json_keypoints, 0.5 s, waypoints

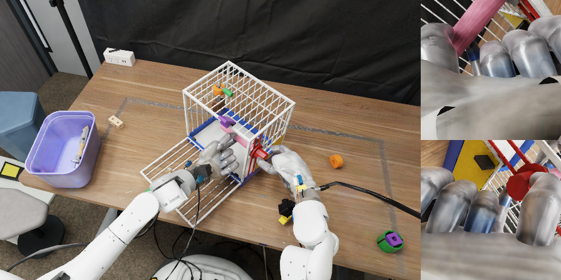R 515 -99 177, 35 81 -48, -79 53 32, 28, tips -47 -151 218, -50 -200 220, -19 -163 137, 1 -168 131, 22 -172 125. L 571 -8 179, 61 -67 42, 36 -24 -90, 21, tips -40 146 213, -42 192 217, -11 152 137, 10 155 132, 31 158 127. Camera 35 -43 880, 58 12 -80, 21 -98 0
{"right": {"points": [473.9, -195.9, 234.5, 534.4, -111.7, 169.6, 496.5, -86.4, 184.8], "thumb": [-46.6, -151.0, 218.0], "index": [-50.1, -200.5, 220.1], "middle": [-18.6, -163.3, 136.6], "ring": [1.3, -167.7, 131.3], "little": [21.9, -171.8, 125.4]}, "left": {"points": [497.9, 72.3, 129.2, 578.6, -13.1, 160.9, 564.0, -3.3, 197.9], "thumb": [-40.0, 146.2, 213.3], "index": [-42.5, 191.6, 217.0], "middle": [-10.8, 152.4, 136.8], "ring": [9.7, 155.0, 131.7], "little": [30.6, 158.3, 126.8]}}

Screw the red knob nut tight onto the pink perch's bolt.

{"right": {"points": [486.3, -204.2, 225.2, 525.1, -105.3, 167.8, 506.7, -93.1, 182.6]}, "left": {"points": [497.7, 72.0, 129.0, 574.8, -10.8, 170.2, 567.6, -6.0, 188.3], "thumb": [-40.1, 146.0, 213.4], "index": [-42.3, 191.2, 216.9]}}
